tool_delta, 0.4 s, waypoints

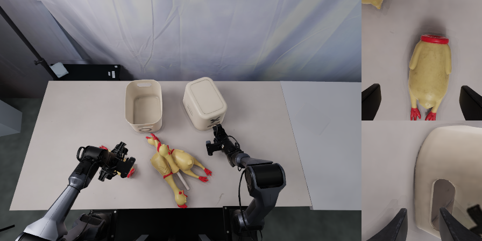R 201 933 339, -21 60 77, -27 -79 55, 32. L -249 830 154, 4 99 10, -46 10 -88, 84. Camera 974, 2 92 39, 100 -2 0

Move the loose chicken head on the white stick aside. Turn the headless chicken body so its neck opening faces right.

R541509438516500547514 L498508506496499504501
